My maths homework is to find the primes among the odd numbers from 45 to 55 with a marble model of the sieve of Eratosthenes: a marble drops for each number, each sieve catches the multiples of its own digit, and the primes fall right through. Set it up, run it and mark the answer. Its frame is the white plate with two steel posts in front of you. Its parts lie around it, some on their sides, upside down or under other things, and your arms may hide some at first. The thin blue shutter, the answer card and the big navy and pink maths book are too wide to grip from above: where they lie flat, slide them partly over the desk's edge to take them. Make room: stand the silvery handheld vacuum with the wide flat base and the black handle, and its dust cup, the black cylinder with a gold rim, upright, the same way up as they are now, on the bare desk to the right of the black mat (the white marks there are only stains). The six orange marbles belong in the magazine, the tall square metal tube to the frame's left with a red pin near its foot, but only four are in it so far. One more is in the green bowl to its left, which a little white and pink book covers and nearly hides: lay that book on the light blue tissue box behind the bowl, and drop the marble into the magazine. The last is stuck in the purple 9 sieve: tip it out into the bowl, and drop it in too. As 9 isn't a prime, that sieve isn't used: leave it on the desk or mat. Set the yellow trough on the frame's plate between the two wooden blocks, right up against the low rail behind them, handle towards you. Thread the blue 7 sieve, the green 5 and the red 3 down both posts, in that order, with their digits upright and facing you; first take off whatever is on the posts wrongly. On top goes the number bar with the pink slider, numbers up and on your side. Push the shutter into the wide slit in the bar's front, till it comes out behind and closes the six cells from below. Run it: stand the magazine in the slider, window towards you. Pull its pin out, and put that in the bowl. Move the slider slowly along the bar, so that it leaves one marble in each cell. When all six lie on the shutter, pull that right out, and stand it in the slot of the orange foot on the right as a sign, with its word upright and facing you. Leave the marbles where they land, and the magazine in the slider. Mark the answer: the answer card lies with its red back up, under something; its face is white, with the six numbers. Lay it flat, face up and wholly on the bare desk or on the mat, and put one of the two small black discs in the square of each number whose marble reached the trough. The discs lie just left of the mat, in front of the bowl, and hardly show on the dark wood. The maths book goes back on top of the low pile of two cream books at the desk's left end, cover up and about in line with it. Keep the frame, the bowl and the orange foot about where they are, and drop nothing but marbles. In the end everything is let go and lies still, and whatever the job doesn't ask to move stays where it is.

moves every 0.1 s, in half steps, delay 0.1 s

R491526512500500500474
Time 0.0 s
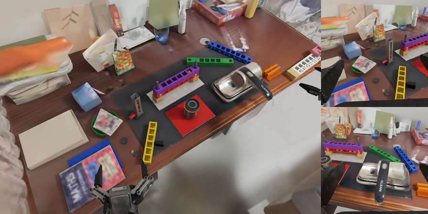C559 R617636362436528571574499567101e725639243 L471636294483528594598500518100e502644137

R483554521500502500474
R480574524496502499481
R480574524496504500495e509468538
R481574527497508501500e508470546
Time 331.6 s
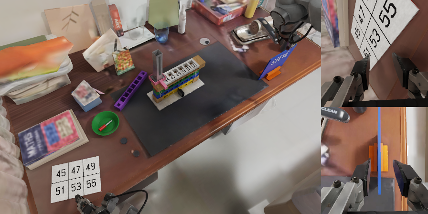C559 R628657417541587527555500416035e636563318 L425698276430555547546584470032e473576198

L516504491e505488515
L514504492e505488521
L508506495
L505504498
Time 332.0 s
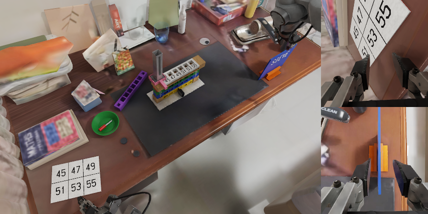C559 R628657417541587527555500416035e636563318 L427698275430555547546584470032e473574200

L504504500
L504504500
L504504500
L504504500
L504504500
L504502500
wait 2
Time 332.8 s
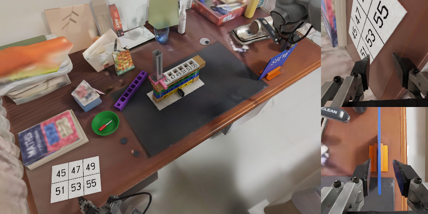C559 R628657417541587527555500416035e636563318 L428698275431555546546584470032e473574200

hold
hold
L510476508503500493511
L519452516506500485511
L532456534512502479508
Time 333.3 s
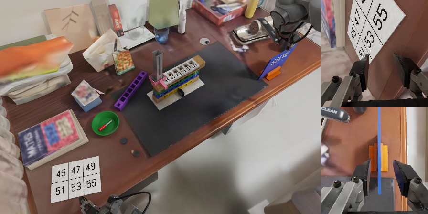C559 R628657417541587527555500416035e636563318 L430696276433558547550581471037e475571199

L542482540515500472500
L549498540514500469500
L548496547515500467500e498514454
L547496546515498467500e495522453
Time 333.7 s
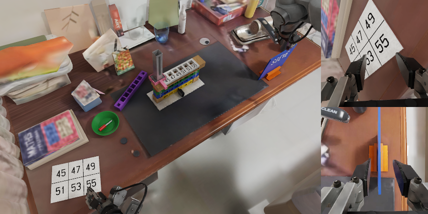C559 R628657417541587527555500416035e636563318 L439694283446566552566571477042e480567193

L542490551515498467500
L545494550513498466500
L541492548512498468500
L544494547510496468500
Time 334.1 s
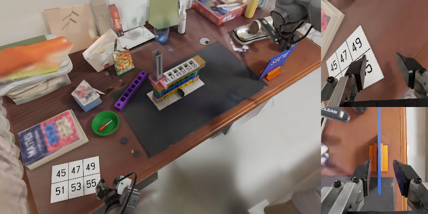C559 R628657417541587527555500416035e636563318 L450694292463573558583554484042e478571186

L544494547509496467500e479542477
L545496550507498464500e476548480
L543494549507496464500
L535494543505496470500
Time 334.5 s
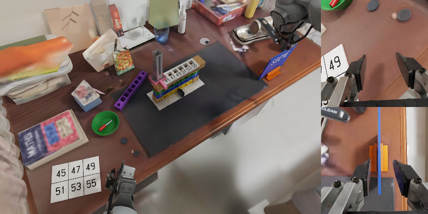C559 R628657417541587527555500416035e636563318 L461694301482577561594531489042e475578183

L531498536504496474500
L525498529502496479500
L512500518500498489500
L509498514501500492500e489520500
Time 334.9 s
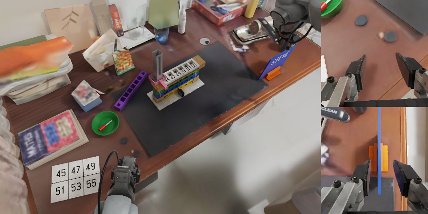C559 R628657417541587527555500416035e636563318 L467693307494578562599515492042e471584184

L512500513501498487500e489522500
L511500515501498487500
L508500514501500492500
L508500512500498494500
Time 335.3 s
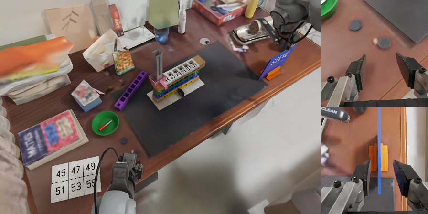C559 R628657417541587527555500416035e636563318 L470693309499579562599507492042e470586184

L508500512499498491500
L506500511499500491500
L503500508
L500500504
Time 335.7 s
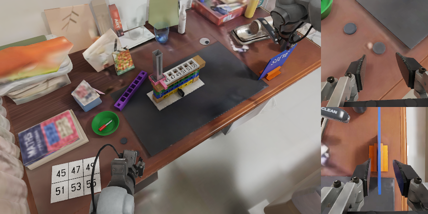C559 R628657417541587527555500416035e636563318 L473693311504579562600501493042e469587186

hold
hold
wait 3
L498518512
L498530523
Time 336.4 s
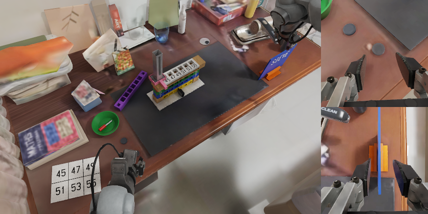C559 R628657417541587527555500416035e636563318 L473694312504579562600501493042e469587187

L500534522
L499518513
L500516511
L499516513
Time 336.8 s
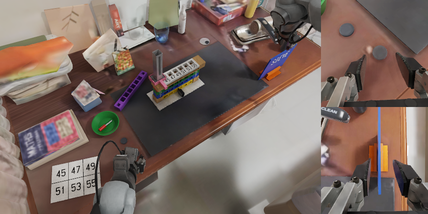C559 R628657417541587527555500416035e636563318 L473699316504579561600501493042e467588193

L500518511
L499514508
L499512508
L499512508
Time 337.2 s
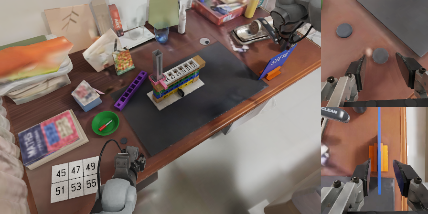C559 R628657417541587527555500416035e636563318 L473702318504579561600501493042e466589197

L499512508
L500512506
L499510502500498500460
L499508497498498499460
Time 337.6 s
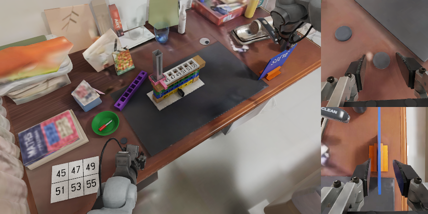C559 R628657417541587527555500416035e636563318 L473703320504578562600501493037e465589199

L500510494498500499469
L500510494498500499478
L499510491498500499478
L499510491498500499478
L499508491
L499508491
L501510492
L501510492
L501508492
L501508492
L501510492
L501510492
L501508492
L501508492
L501510492
L501510492
L501508492
L497482490
L495456490
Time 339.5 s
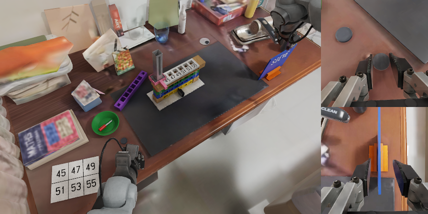C559 R628657417541587527555500416035e636563318 L473703320504578562600501493023e465589199

L473456485501498498490
L451476472503496499490
L440494466500492500490
L440496466500492500490
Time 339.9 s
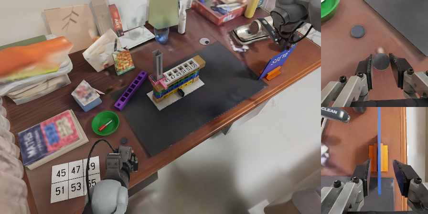C559 R628657417541587527555500416035e636563318 L467697315503579562600500495023e467589191

L438494465
L433498463500494500490
L430496464500492500490
L433498463500492500490
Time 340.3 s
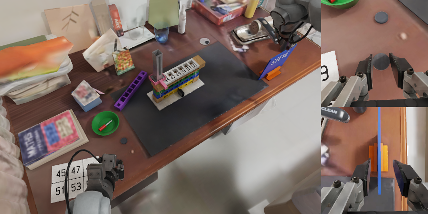C559 R628657417541587527555500416035e636563318 L455696308501579562600500499023e468591184

L434498461500492500490
L434498461502494501490
L431498462501494503490e505510476
L434500461499492502490e504512478
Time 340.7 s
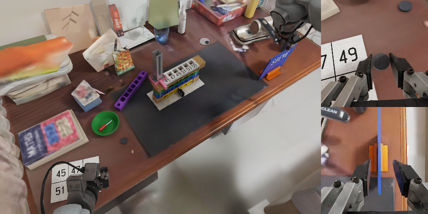C559 R628657417541587527555500416035e636563318 L442696301498579562600500503023e470591179

L435498464500492500490
L433498463500494500490
L433498463500494500490
L458498475
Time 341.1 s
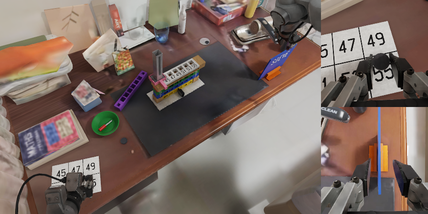C559 R628657417541587527555500416035e636563318 L430695294496579562600500507023e470592177

L467504481
L469510481500498500490e497518490
L466514478e495522490
L474510484
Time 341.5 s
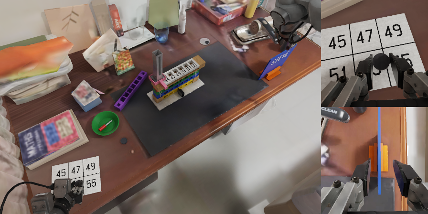C559 R628657417541587527555500416035e636563318 L422696290494579561600500509023e470593176

L477506487502498501490
L486506492
L496512494
L500514500
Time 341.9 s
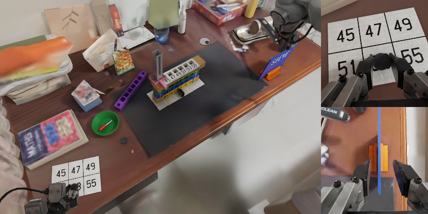C559 R628657417541587527555500416035e636563318 L419698288493578562599501510023e470595175

L500516500
L500516500
L498516499
L500512500
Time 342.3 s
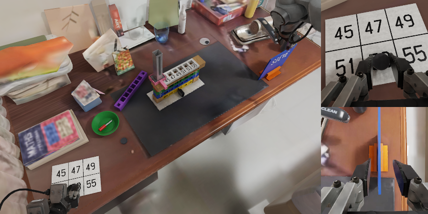C559 R628657417541587527555500416035e636563318 L419700288493578562599500510023e469597175

L500504500500500500515
L500500500500500500515
L500500500500500500513
hold
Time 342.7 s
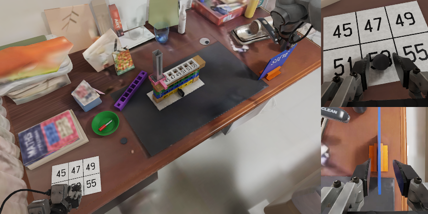C559 R628657417541587527555500416035e636563318 L419701288493578562599500510035e469598175

hold
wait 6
L502474479
L504446457
L524446482499500502510
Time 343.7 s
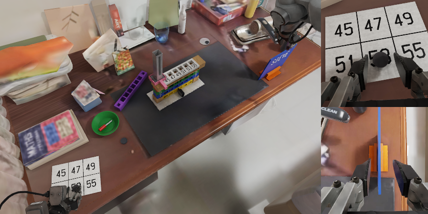C559 R628657417541587527555500416035e636563318 L419698285493578562599500511037e470595175

L546468514498500499510
L565490542499502497507e502508490
L558494555e491530490
L557498558
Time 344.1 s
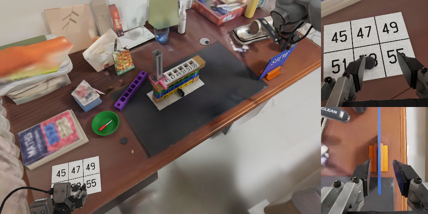C559 R628657417541587527555500416035e636563318 L426692288492579561599501512046e473589173

L555498558
L557502557
L557502557
L556502556
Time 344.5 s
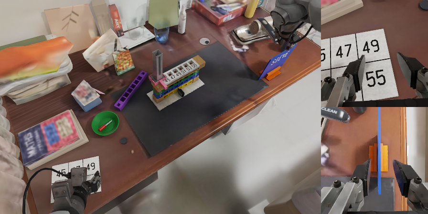C559 R628657417541587527555500416035e636563318 L435692299492579561599501511046e470595174

L557502557e484504535
L556502554e487476549
L555504551
L555508551
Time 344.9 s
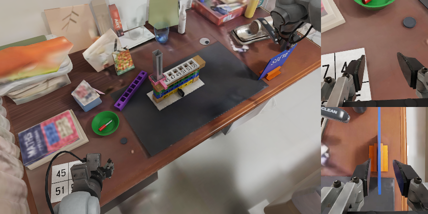C559 R628657417541587527555500416035e636563318 L445692310492578562599501512046e467596180

L552506548
L536506529e500470545
L529506524e502472539
L525506523
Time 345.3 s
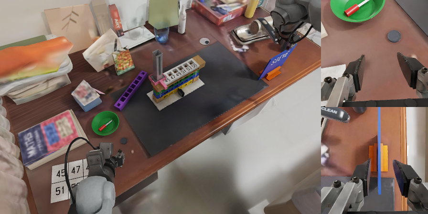C559 R628657417541587527555500416035e636563318 L453692318493578562599500511046e466591190

L528506522
L522504519
L519504516
L516502513
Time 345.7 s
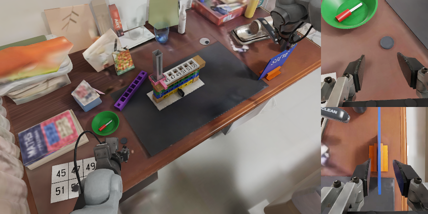C559 R628657417541587527555500416035e636563318 L456693322493579561599501511046e466589196

L515502510
L515502510
L515502512
L515502510
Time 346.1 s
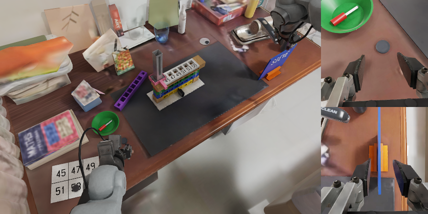C559 R628657417541587527555500416035e636563318 L459693324493579561599501511046e466588198

L509502505
L506502502
L504502500
L504502501
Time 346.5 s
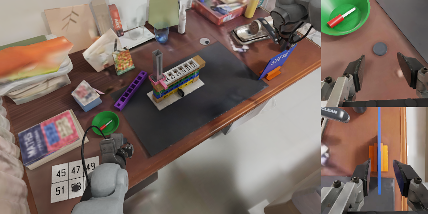C559 R628657417541587527555500416035e636563318 L460693325493579561599501511046e466587200

L504502501
L504502500
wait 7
L498516512
L495530524
L495534524
L495528519
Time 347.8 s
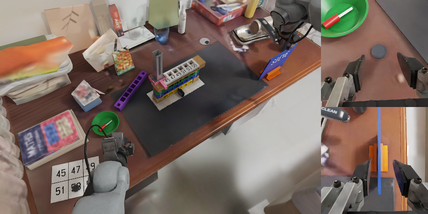C559 R628657417541587527555500416035e636563318 L460697328493579562599500511046e466588204

L496522516
L497518514
L498514510
L496512509
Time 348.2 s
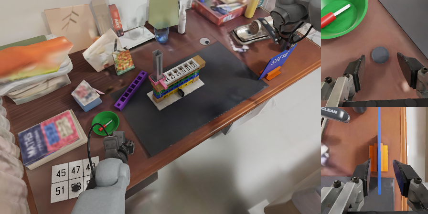C559 R628657417541587527555500416035e636563318 L459701331493579561599500511046e465589210

L498512510
L498512510
L499512508
L499508504500500500460
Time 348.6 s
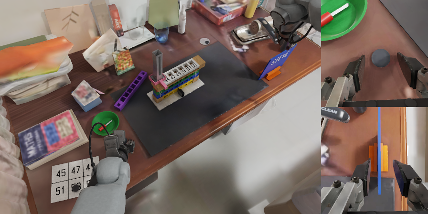C559 R628657417541587527555500416035e636563318 L459703333493578562599500511046e465589212

L499508497498500499460
L498508495498500499465
L498508495498500499475
L498508495498500499475
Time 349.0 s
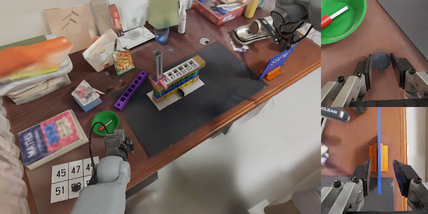C559 R628657417541587527555500416035e636563318 L459703334494578562599500510026e465589213

L498508495498500499475
L498508495
L498508493
L498508493
L498508495
L498508495
L498508493
L498508493
L498508493
L498508493
L498508493
L498508495
L498508495
L498508495
L497480492
L495452492
L473452485
L453466477
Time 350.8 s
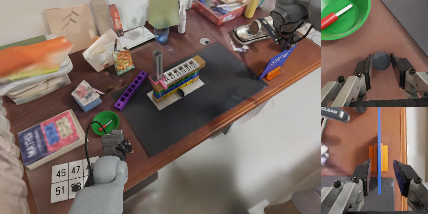C559 R628657417541587527555500416035e636563318 L458699331494579561599500510026e465588209

L440486466
L439486470
L436484471
L432488465
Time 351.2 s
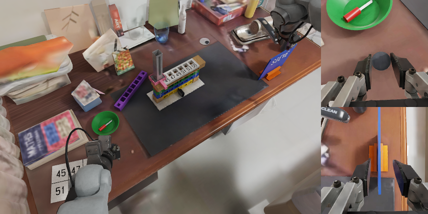C559 R628657417541587527555500416035e636563318 L448697324495579561600500510026e465589201

L432486465
L432486465e504502474
L431486467e504500478
L431488467
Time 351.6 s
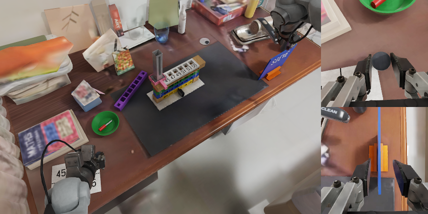C559 R628657417541587527555500416035e636563318 L436697316495579561600499510026e465591195

L430488464
L433486468
L455486483
L464492488
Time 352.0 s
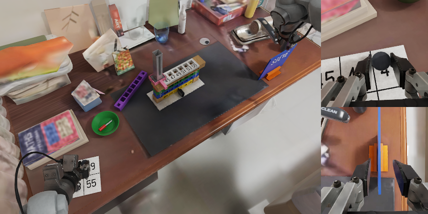C559 R628657417541587527555500416035e636563318 L424697308494579561599499510026e465593191

L466498487
L462502483
L469502486
L476498491
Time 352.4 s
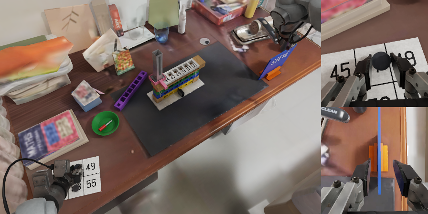C559 R628657417541587527555500416035e636563318 L418698305494579561599499510026e465594191

L484496496
L491500501
L496504505
L500508506
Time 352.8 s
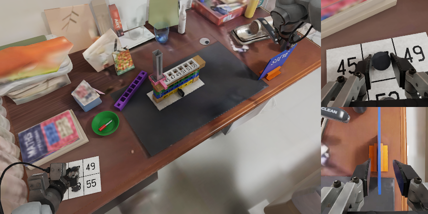C559 R628657417541587527555500416035e636563318 L415699303494579561599500511026e465595191

L499506508
L497506507
L497500507
L497494507502500501515
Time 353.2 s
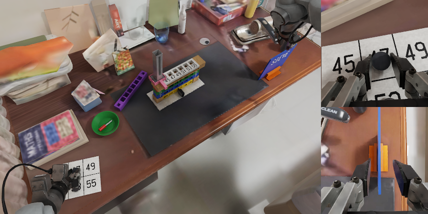C559 R628657417541587527555500416035e636563318 L416702303494579561599500510026e464596192

L498494506502500501515
L498492506502500501513
L500494506502500501505
L500494506
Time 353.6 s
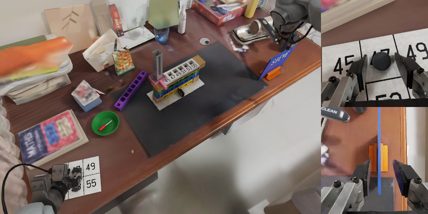C559 R628657417541587527555500416035e636563318 L415702303494579561599500510039e464596192

L500492506
L500492506
L500492506
L500492506
L500492506
L500494506
L500494504
L501496503
hold
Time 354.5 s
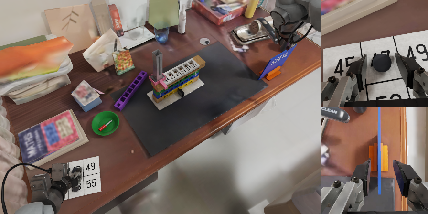C559 R628657417541587527555500416035e636563318 L415701304494579561599500510040e464596192

hold
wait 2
L501476481
L504452463
L505432465
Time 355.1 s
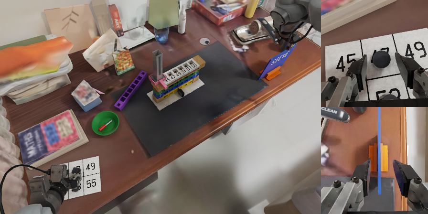C559 R628657417541587527555500416035e636563318 L415699301493579561599500511040e465595189

L506426474
L503416486
L500408496
L499438502
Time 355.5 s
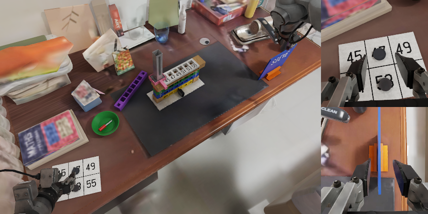C559 R628657417541587527555500416035e636563318 L416684296494579561599499511040e469591180

L499476502
L503502497
hold
hold
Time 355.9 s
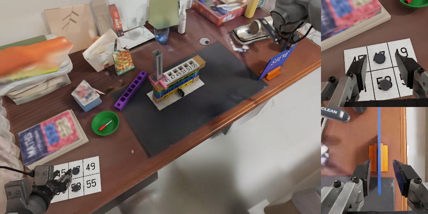C559 R628657417541587527555500416035e636563318 L416679296493579562599500511040e471588179

hold
hold
hold
hold
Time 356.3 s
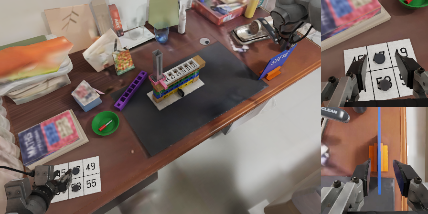C559 R628657417541587527555500416035e636563318 L416679296493579562599500511040e471588179

hold
hold
hold
hold
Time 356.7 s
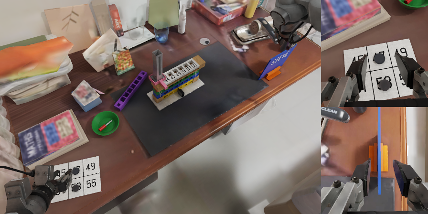C559 R628657417541587527555500416035e636563318 L416679296494579562599500510040e471588179

hold
hold
hold
hold
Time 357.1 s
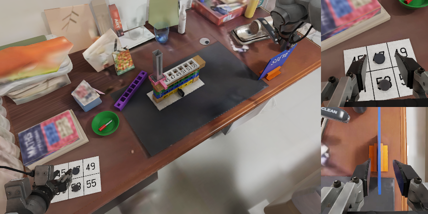C559 R628657417541587527555500416035e636563318 L416679296494579562599500510040e471588179

done
